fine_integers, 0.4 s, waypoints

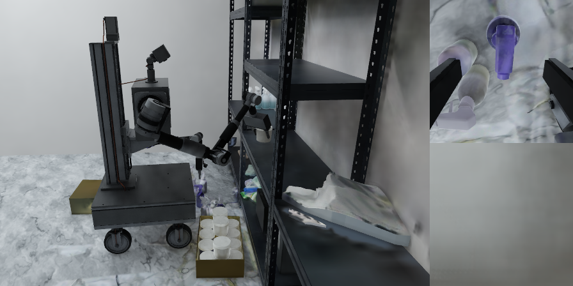R 610 -41 640, 40 33 -85, 64 -77 1, 81. L 275 287 245, 0 -1 -100, -16 -99 1, 52. Camera 91 -1766 1241, 13 93 -34, 99 -14 0
61018,-4073,64016,-26901,-9810,-7617,8130,27516,28699,24547,31255,-2453,12,5229

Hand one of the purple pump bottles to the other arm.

61074,-4125,63666,-26907,-9809,-7620,5775,27461,28611,23620,31233,-2713,27,4408
